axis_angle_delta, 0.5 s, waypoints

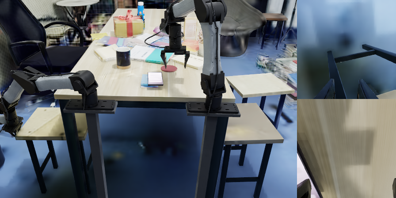R 264 -107 82, -8 -5 -100, -7 -100 6, 89. L 210 757 -315, 23 18 -96, 97 -13 20, 26. Camera -930 -32 580, 87 4 -50, 5 -100 0

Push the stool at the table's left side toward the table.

right position: 1.0 -5.3 2.4; rotation: 0.98 -0.18 0.03 6.2; gripper: 7.6
left position: -2.0 -5.6 -2.3; rotation: -0.94 0.13 0.31 14.0; gripper: 2.6
